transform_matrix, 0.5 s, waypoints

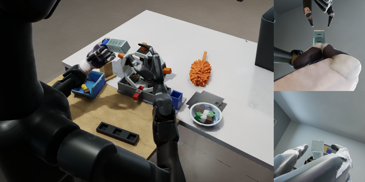R 414 -41 340, -21 77 60, 93 -2 36, 49, tips -13 81 170, -12 140 177, -20 99 121, -39 101 117, -57 106 111. L 417 90 324, -25 -66 71, 95 -2 31, 24, tips 8 101 163, 7 147 175, 24 114 117, 31 107 108, 55 106 110. Camera -214 -485 834, 62 44 -65, 57 -82 -2
right matrix: -0.286 0.934 -0.214 0.414 -0.633 -0.017 0.774 -0.041 0.719 0.356 0.596 0.340; gripper: 0.049; thumb: -0.013 0.081 0.170; index: -0.012 0.140 0.177; middle: -0.020 0.099 0.121; ring: -0.039 0.101 0.117; little: -0.057 0.106 0.111
left matrix: 0.190 0.951 -0.245 0.417 -0.752 -0.019 -0.659 0.090 -0.631 0.310 0.711 0.324; gripper: 0.024; thumb: 0.008 0.101 0.163; index: 0.007 0.147 0.175; middle: 0.024 0.114 0.117; ring: 0.031 0.107 0.108; little: 0.055 0.106 0.110

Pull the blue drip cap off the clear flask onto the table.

right matrix: -0.723 0.686 -0.084 0.398 -0.103 0.014 0.995 -0.038 0.683 0.728 0.060 0.295; gripper: 0.054; thumb: -0.013 0.082 0.169; index: -0.012 0.139 0.176
left matrix: 0.404 0.832 -0.380 0.412 -0.320 -0.261 -0.911 0.056 -0.857 0.490 0.161 0.278; gripper: 0.000
